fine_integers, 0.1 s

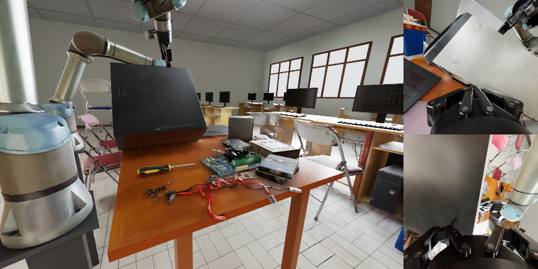R 518 142 455, 31 54 -78, 7 81 59, 82. L 564 274 297, -23 -86 -45, -89 0 45, 0. Camera 82 -757 271, 59 77 -24, 79 -61 0
51773,14210,45526,2344,27215,8702,8200,56417,27400,29685,16507,-12573,4923,21

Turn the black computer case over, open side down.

51764,14212,45532,2351,27210,8707,8221,56517,27716,29425,16498,-12584,4937,52
